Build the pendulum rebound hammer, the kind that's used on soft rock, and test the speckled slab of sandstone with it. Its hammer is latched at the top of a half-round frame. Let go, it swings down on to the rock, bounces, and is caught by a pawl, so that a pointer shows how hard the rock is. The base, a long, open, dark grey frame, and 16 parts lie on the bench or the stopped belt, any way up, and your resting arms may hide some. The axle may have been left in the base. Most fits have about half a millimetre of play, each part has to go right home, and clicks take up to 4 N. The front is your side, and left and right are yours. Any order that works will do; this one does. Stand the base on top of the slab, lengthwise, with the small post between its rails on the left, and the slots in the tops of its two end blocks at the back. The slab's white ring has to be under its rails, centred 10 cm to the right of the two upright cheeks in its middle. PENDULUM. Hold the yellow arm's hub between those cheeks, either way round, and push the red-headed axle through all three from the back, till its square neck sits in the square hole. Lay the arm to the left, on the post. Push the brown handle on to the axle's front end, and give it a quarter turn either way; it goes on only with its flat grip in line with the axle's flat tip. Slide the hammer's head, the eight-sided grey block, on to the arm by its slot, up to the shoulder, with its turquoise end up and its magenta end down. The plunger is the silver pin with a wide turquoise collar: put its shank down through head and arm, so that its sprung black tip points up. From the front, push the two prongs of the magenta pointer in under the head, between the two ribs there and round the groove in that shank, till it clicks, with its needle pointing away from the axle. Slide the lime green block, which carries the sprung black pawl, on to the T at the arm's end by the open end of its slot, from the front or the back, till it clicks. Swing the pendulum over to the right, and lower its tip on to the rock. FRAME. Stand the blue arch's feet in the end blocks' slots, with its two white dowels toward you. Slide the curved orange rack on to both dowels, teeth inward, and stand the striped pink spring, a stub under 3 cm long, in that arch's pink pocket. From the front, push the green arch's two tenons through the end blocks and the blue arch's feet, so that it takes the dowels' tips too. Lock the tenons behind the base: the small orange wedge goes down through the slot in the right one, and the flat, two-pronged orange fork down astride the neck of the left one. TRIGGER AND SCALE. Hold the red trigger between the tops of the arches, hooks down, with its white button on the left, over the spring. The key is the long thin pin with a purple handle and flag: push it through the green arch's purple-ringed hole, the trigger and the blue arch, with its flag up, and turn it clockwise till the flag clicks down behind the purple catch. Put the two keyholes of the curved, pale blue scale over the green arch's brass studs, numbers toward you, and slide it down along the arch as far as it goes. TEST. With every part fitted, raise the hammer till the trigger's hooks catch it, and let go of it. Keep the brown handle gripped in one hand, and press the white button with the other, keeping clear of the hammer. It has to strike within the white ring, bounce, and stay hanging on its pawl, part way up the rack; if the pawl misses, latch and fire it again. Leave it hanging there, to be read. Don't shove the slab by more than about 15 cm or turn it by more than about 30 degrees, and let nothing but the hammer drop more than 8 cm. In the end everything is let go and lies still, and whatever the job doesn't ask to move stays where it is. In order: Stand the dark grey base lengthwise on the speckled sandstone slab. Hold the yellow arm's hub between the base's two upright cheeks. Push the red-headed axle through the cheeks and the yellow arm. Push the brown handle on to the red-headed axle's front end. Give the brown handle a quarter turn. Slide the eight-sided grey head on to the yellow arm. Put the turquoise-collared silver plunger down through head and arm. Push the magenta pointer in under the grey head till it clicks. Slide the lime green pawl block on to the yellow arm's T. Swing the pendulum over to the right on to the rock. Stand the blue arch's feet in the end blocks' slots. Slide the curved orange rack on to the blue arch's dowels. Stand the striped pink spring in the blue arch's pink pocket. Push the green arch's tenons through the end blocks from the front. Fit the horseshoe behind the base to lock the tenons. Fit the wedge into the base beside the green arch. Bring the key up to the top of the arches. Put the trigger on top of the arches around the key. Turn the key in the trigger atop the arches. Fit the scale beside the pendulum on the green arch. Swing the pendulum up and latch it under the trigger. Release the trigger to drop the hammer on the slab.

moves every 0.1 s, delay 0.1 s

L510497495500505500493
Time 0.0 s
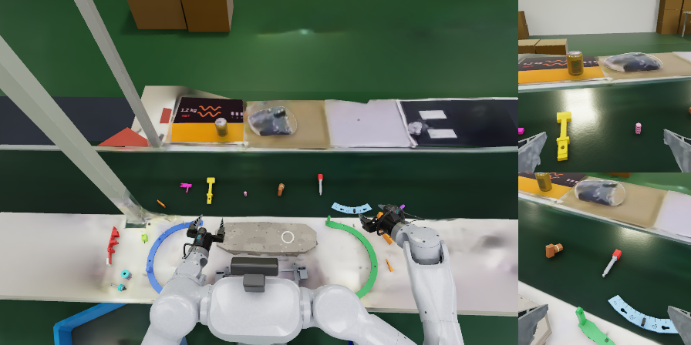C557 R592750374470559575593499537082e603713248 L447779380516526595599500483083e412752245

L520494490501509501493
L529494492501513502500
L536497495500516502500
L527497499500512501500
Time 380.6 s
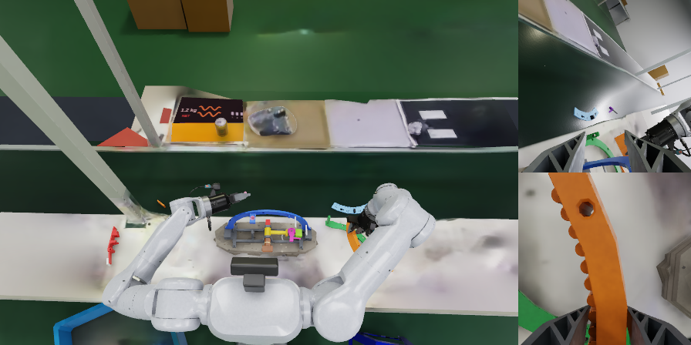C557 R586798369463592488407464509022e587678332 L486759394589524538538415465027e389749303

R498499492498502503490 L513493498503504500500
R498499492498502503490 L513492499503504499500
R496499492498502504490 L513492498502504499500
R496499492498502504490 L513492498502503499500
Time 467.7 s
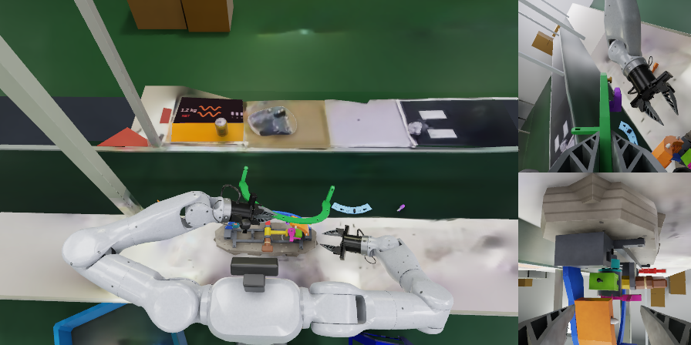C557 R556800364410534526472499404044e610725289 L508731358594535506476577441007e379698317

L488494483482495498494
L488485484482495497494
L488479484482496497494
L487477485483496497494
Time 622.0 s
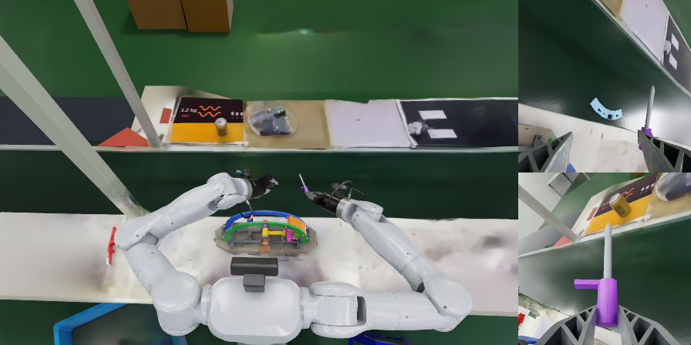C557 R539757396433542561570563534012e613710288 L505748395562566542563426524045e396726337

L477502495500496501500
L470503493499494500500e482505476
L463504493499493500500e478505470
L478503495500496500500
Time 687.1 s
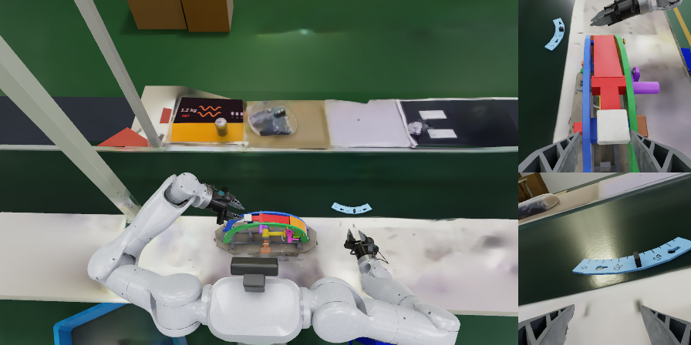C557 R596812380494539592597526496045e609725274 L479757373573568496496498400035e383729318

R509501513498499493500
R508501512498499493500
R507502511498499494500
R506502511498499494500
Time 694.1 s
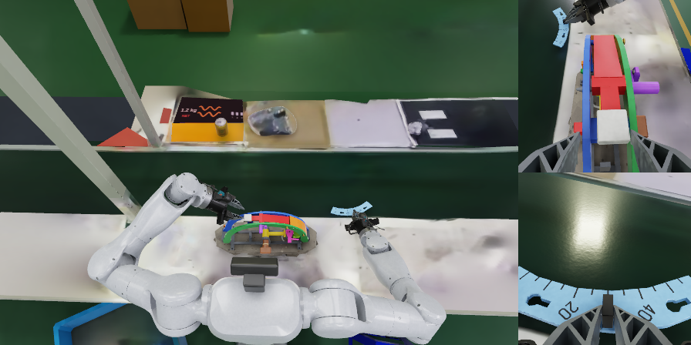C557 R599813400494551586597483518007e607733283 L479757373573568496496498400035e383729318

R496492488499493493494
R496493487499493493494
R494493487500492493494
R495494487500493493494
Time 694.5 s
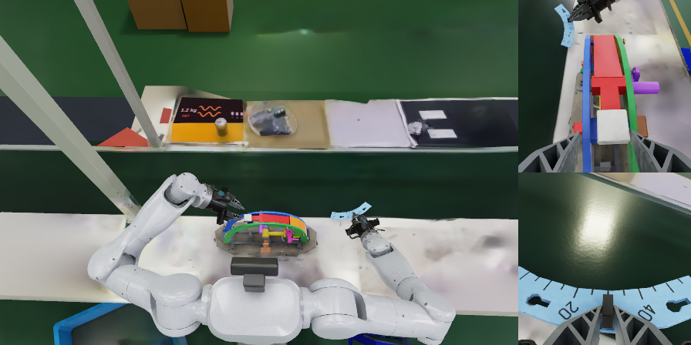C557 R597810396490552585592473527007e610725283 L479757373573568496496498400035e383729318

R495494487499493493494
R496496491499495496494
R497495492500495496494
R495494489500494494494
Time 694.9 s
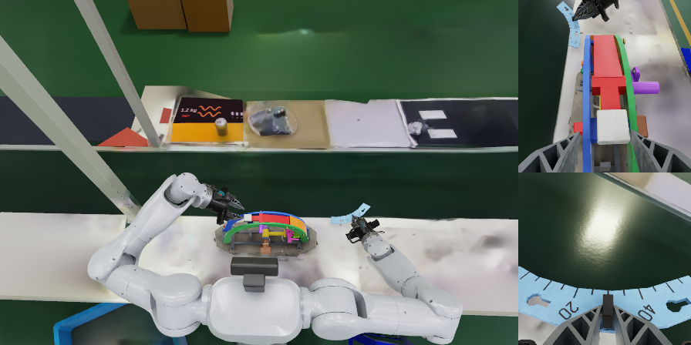C557 R596808392487553584588467534007e612718283 L479757373573568496496498400035e383729318

R494493487500493493494
R494493487500492493494
R497497492499495496494
R496496492499495496494
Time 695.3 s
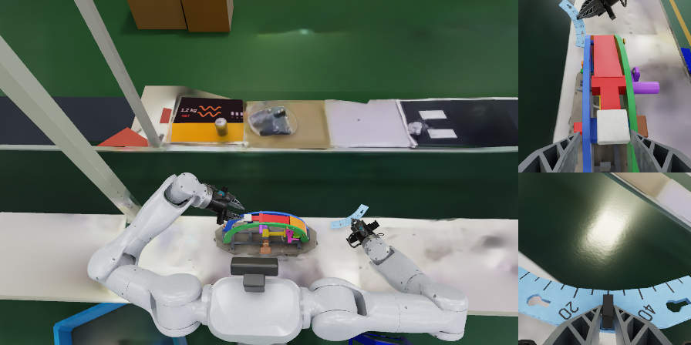C557 R594806388484554583582460542007e613711285 L479757373573568496496498400035e383729318

R493494490500494495494
R492493488500492494494
R492494488500492494494
R492493489500493493494
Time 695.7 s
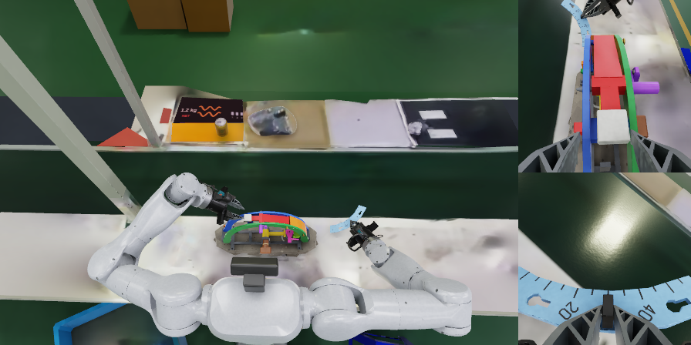C557 R591803384481555581574454549007e613704287 L479757373573568496496498400035e383729318

R491494490500493493494
R490493490501492494494
R490493490501492494494
R490494490500492494494e497481512
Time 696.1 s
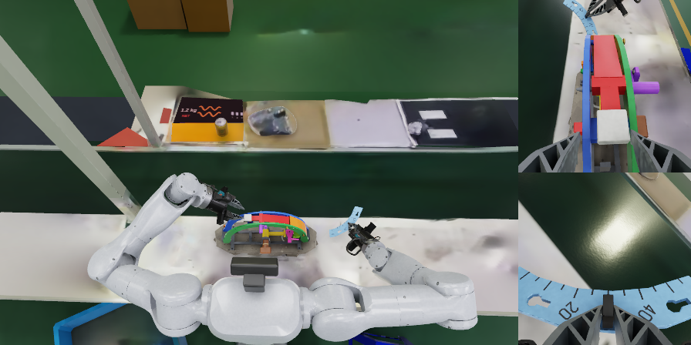C557 R587800380478555580564447555007e612697290 L479757373573568496496498400035e383729318

R489494491500492494494e496482512
R488494491501492494494
R488494492501492494494
R493497494500496496494
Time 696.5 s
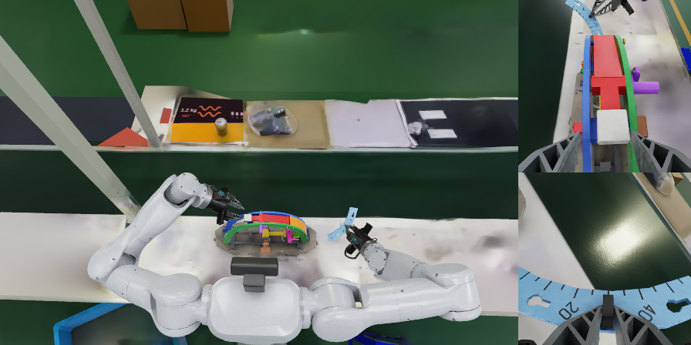C557 R583798377473556578553441561007e611692293 L479757373573568496496498400035e383729318

R494496495500496496494
R490495493501494495494
R489493492502492494494
R488493492501492495494
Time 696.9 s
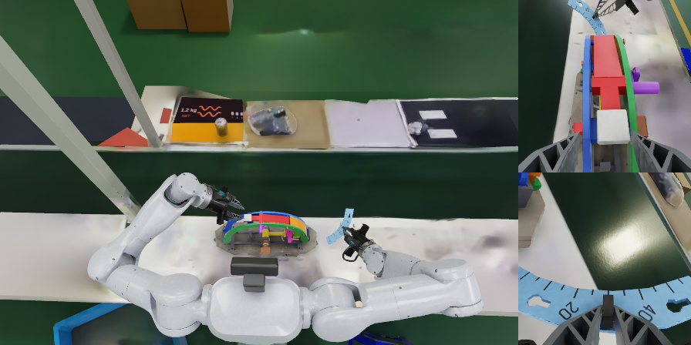C557 R579796374471557577544436563007e610688295 L479757373573568496496498400035e383729318

R493496496500496497494
R493495496501495496494
R490494494502493495494
R489493493502493495494
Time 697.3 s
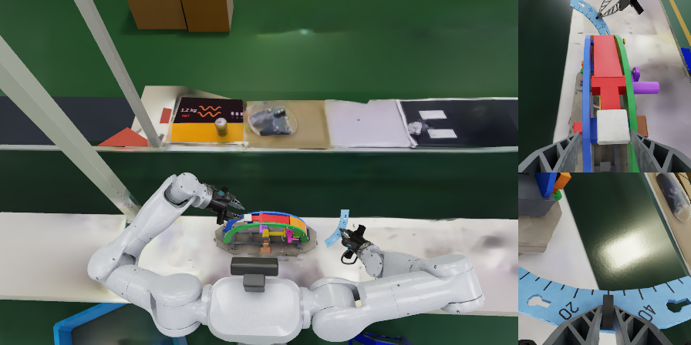C557 R576794372468558575535433566007e609685296 L479757373573568496496498400035e383729318

R489493493502493494494
R493496495501495496494
R492495495501495497494
R490494494502494496494
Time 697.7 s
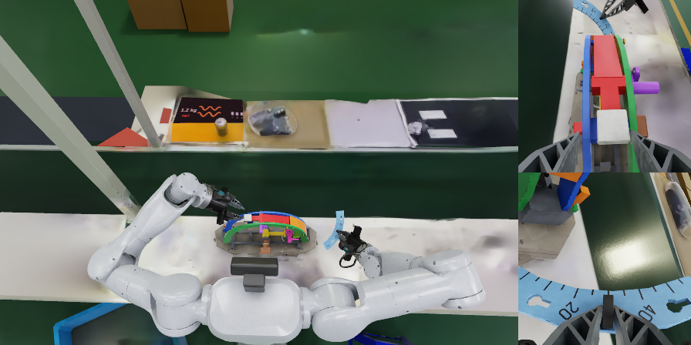C557 R572792369466558574525430567007e607681298 L479757373573568496496498400035e383729318

R489493493502493495494
R489493493502492494494
R493495496501495496494
R493495496501496497494
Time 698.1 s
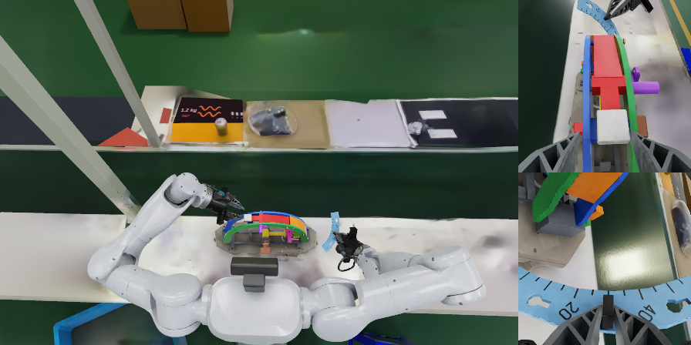C557 R568790367463558572514427567007e606678299 L479757373573568496496498400035e383729318

R490494494502494496494
R488493492502492495494
R489493492502492495494
R493495496502496497494
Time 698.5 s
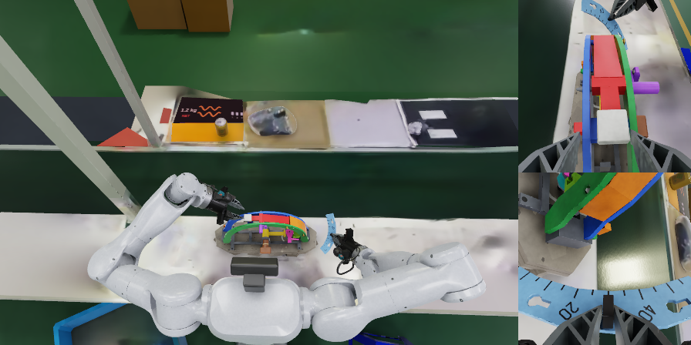C557 R564788364460559570503424565007e604675300 L479757373573568496496498400035e383729318

R493496496502496497494
R490494494502493496494
R489493492502492495494
R489493493503493494494
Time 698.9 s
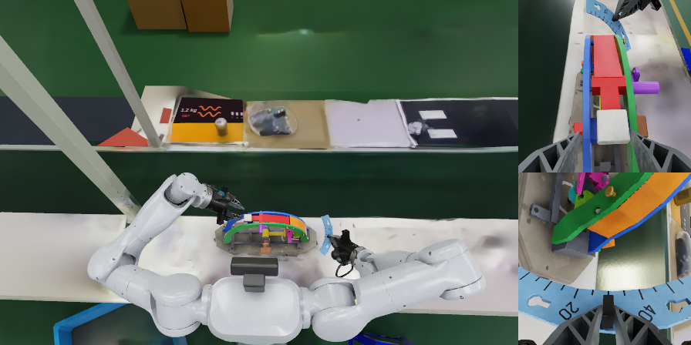C557 R561786362457559568494422563007e603673301 L479757373573568496496498400035e383729318

R493496495502496497494
R492495495502495497494
R490494494502493496494
R488493493503492496494
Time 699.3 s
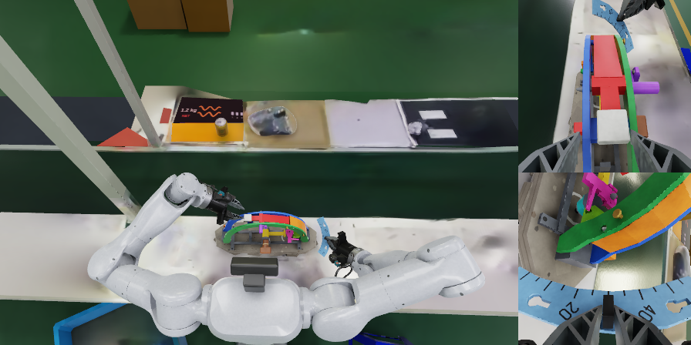C557 R557784359455559567484421559007e601670302 L479757373573568496496498400035e383729318

R489493493503492495494
R493496495502496497494e494493506
R493495495502496497494
R490495493502493496494
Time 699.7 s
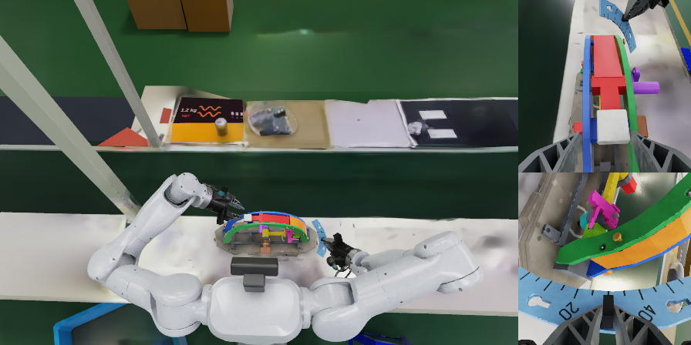C557 R554782357453559566476420554007e599667304 L479757373573568496496498400035e383729318

R488494492503492496494
R488494492503492495494
R492496495502496497494
R492496495502495497494
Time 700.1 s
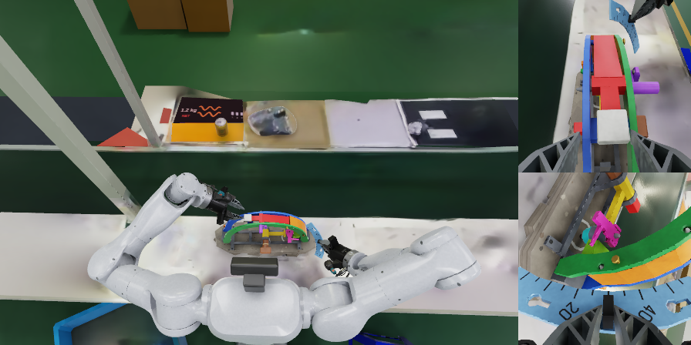C557 R550780354450559563466419549007e597665305 L479757373573568496496498400035e383729318

R490494494503493496494
R488493493503492496494
R489493493503493496494
R488494495504492495494
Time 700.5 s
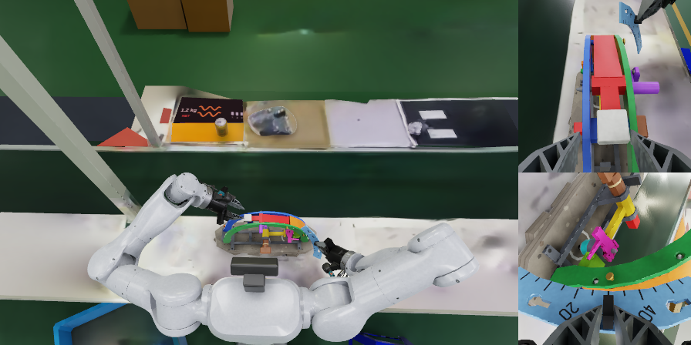C557 R546778352447559561457420541007e594663306 L479757373573568496496498400035e383729318

R486495496505491495494
R485495496505490495494
R489496496503493497494
R490498500503493497494
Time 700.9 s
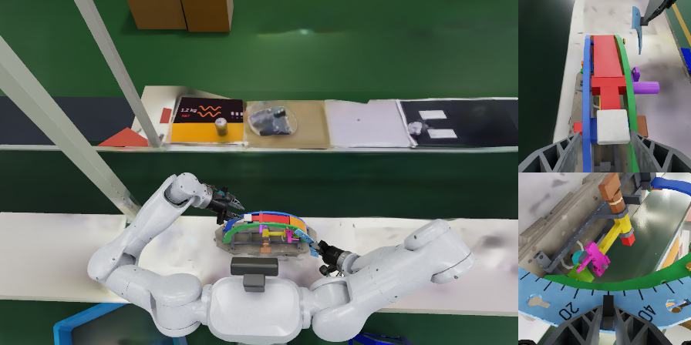C557 R541776350444559558448420530007e593661308 L479757373573568496496498400035e383729318

R488499503504492496494
R487499504504492496494
R489499502504493497494
R491500503503494497494
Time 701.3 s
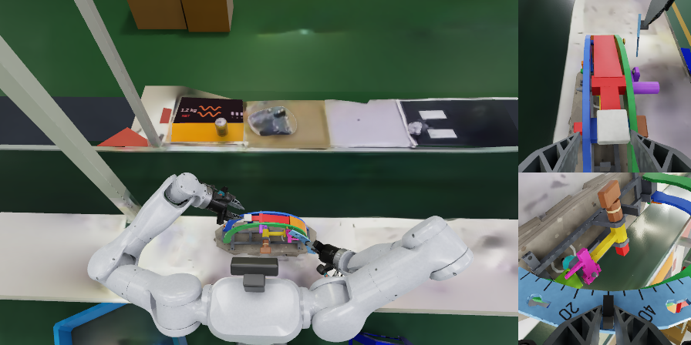C557 R537775352441558556441422520007e592661309 L479757373573568496496498400035e383729318

R492501504502495498494
R492501505503495498494
R494501505503496498494
R494501504502496498494
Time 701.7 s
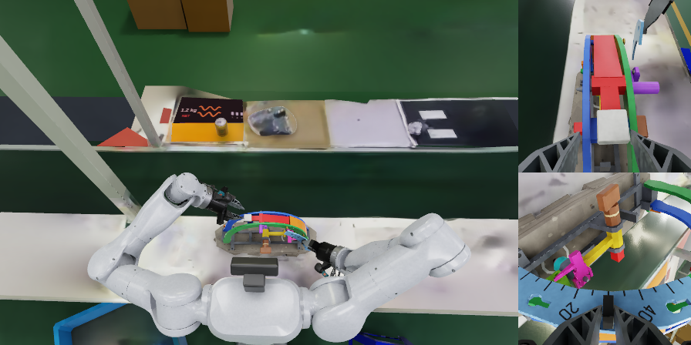C557 R534776353439558554437423513007e591662311 L479757373573568496496498400035e383729318

R495501504502496499494
R496501503502497499494
R496501503501497499494
R496501502501497499494
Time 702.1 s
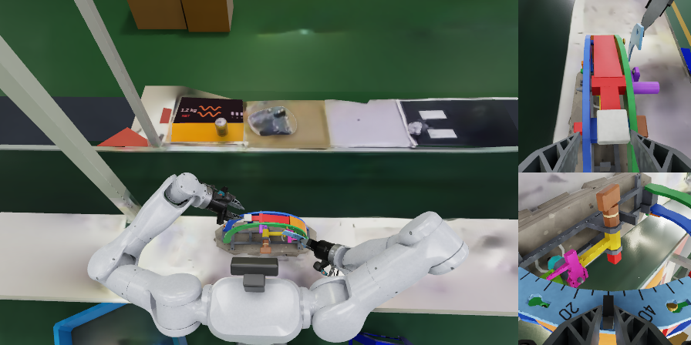C557 R532776354438558553436424508007e591663313 L479757373573568496496498400035e383729318

R496501503501497499494
R496501503501498498494
R496501503502497498494
R495501503502497499494
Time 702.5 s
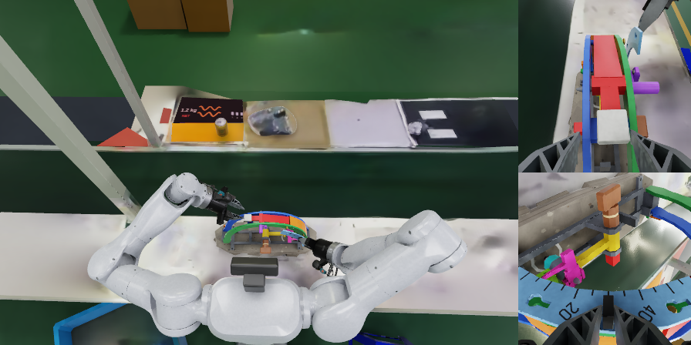C557 R531776356437558552434425504007e591663314 L479757373573568496496498400035e383729318

R496501504501497499494
R496501504501497499494
R496501503502497499494
R497501502
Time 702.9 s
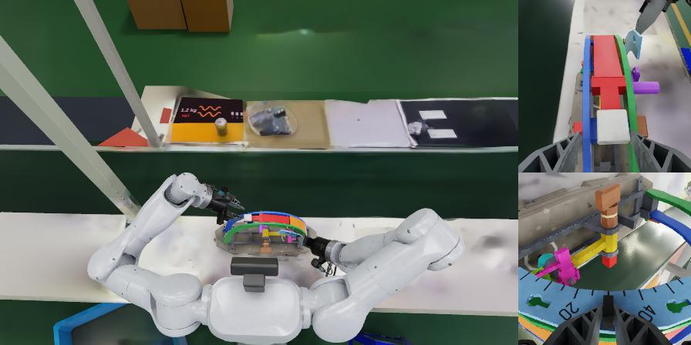C557 R530777357436558551433426500007e591664315 L479757373573568496496498400035e383729318

hold
hold
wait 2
R500500502
R500500504
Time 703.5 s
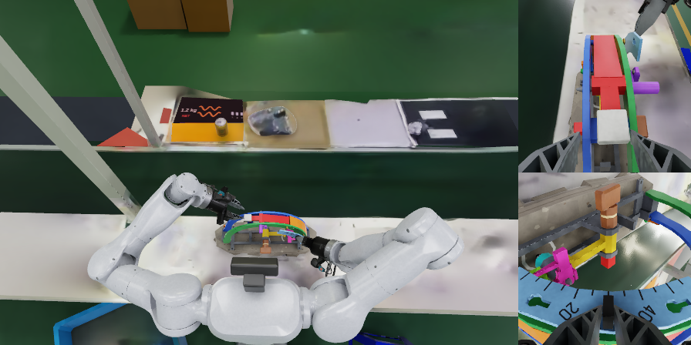C557 R529777358436558550433426500007e591664316 L479757373573568496496498400035e383729318

R500500504499499499494
R500500504
R500499505
R500499505
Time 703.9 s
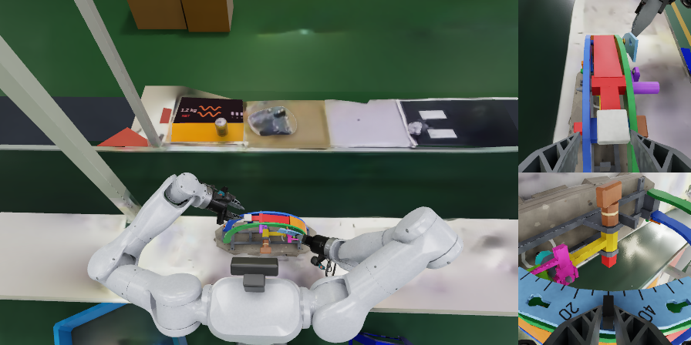C557 R529777359436559549432427500007e590664316 L479757373573568496496498400035e383729318

R500500503
hold
hold
hold
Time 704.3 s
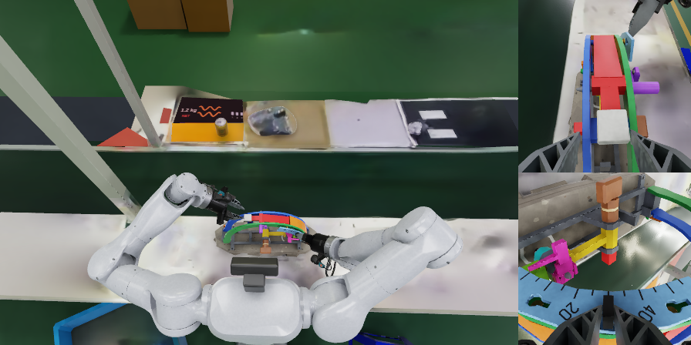C557 R529777360436559549432427500007e590664316 L479757373573568496496498400035e383729318

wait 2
R500500501
R500500502
R500500502
R500500502
R500500502
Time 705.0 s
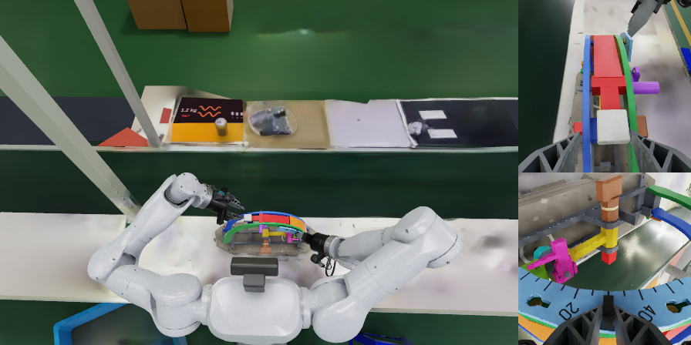C557 R529777361436559549432427500007e590664316 L479757373573568496496498400035e383729318

R500500502
R500500502
hold
hold
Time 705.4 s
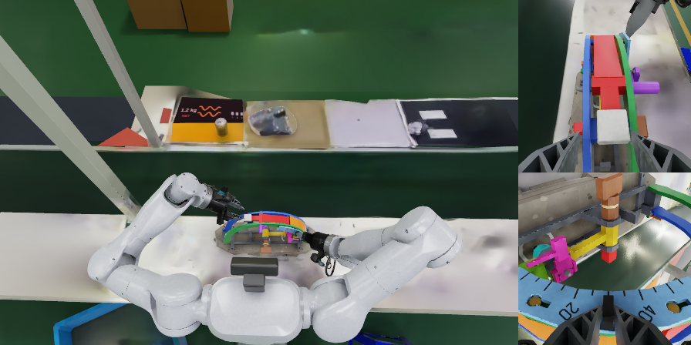C557 R529777361436559549432427500007e590664316 L479757373573568496496498400035e383729318

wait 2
R500500501
R501500503
R501500503
R500500504
R500500503
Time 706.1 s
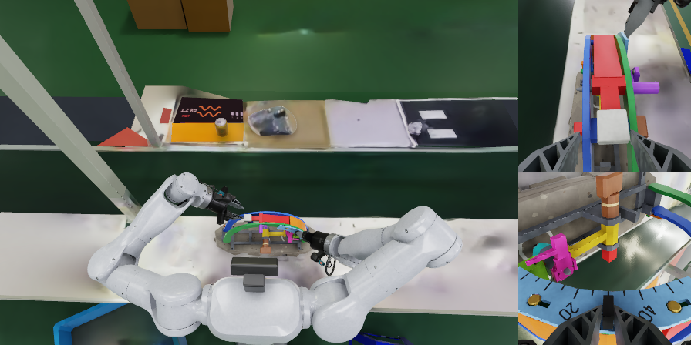C557 R529777362436559549432427500007e590664316 L479757373573568496496498400035e383729318

hold
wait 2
R501500500
R502501500500500502494
R502502500
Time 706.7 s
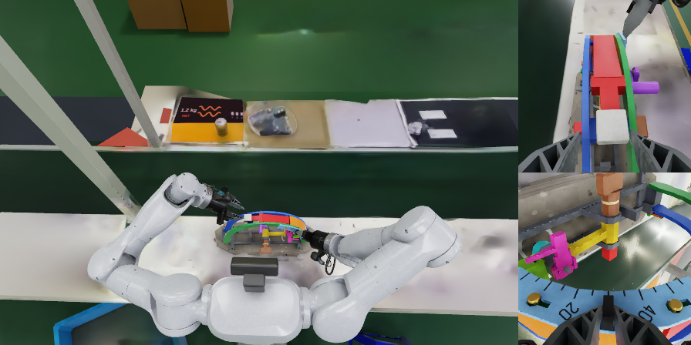C557 R529777363435558549433426499007e591664317 L479757373573568496496498400035e383729318

R503503500500500502494
R502502500
R503502500500500502494
R502501500
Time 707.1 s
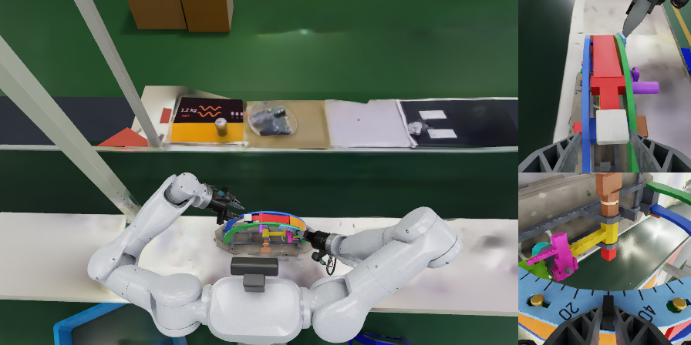C557 R530778363434557549435424499007e592666317 L479757373573568496496498400035e383729318

hold
hold
hold
R501502500
R502503500500500502494
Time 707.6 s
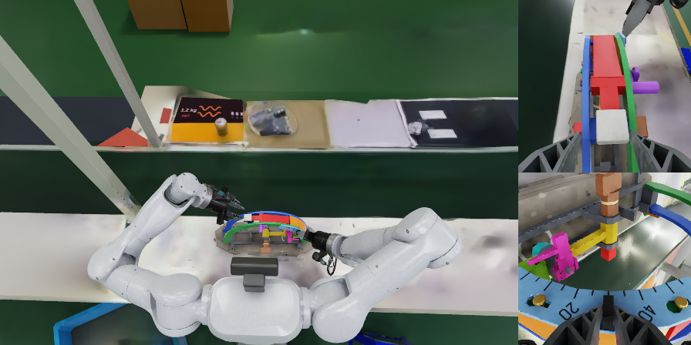C557 R531778363433556549435424499007e592667317 L479757373573568496496498400035e383729318

R502503500
R503503500500501502494
R502503500500501502494
R502503500500500502494
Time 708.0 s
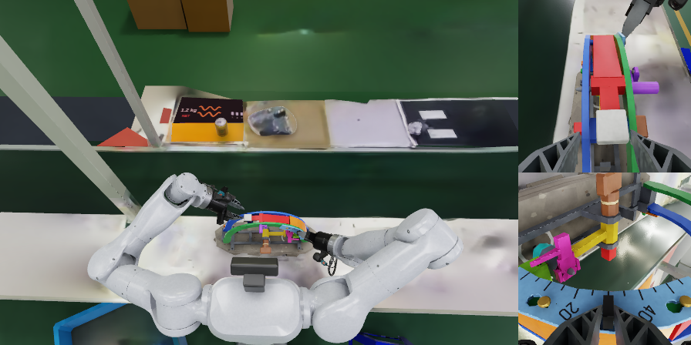C557 R531779363432554549437422500007e594669317 L479757373573568496496498400035e383729318

R501501500
hold
hold
hold
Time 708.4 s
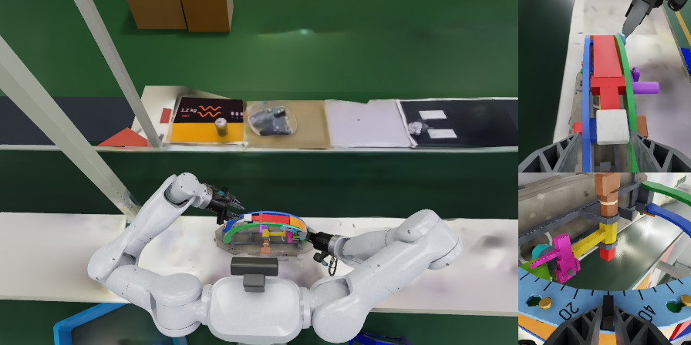C557 R531779363431553549438421499007e594669317 L479757373573568496496498400035e383729318

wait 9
R501501500499500500514
R501501500499500500508
R501501500500500500505
hold
hold
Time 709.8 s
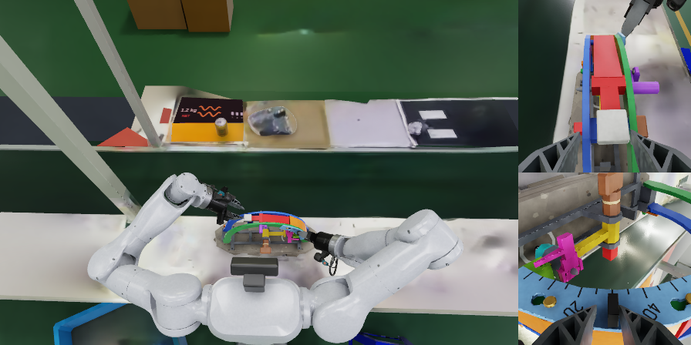C557 R532780363431554549438421500015e594669317 L479757373573568496496498400035e383729318

hold
R504496497
R508493494
R506494496
R506494496
R507493493
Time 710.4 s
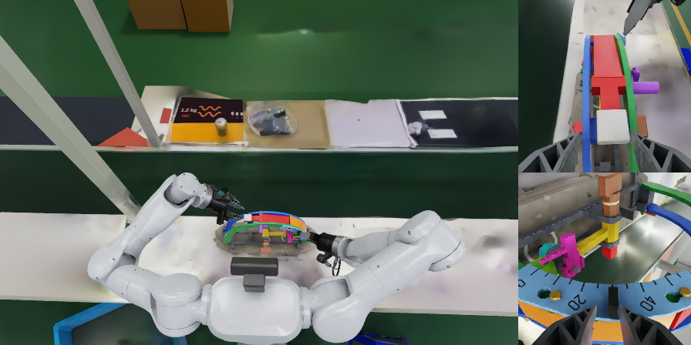C557 R534778361431553549439421500015e594667315 L479757373573568496496498400035e383729318

R506495495
R506495494500502500500
R508495492500503501500
R509495490499503501500
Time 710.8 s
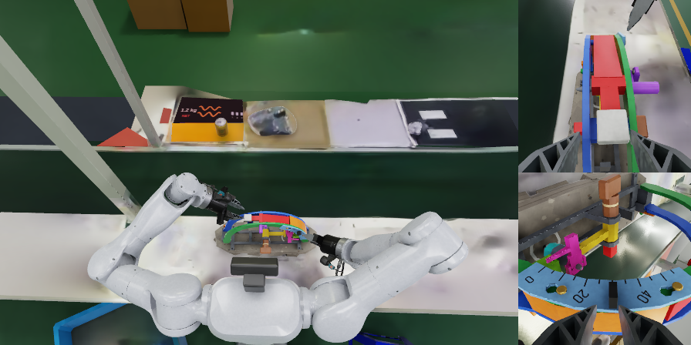C557 R538776358432553550439421501015e593664313 L479757373573568496496498400035e383729318

R509496490499503500500
R508496492499503500500
R508496491500503500509
R509496490500504501509
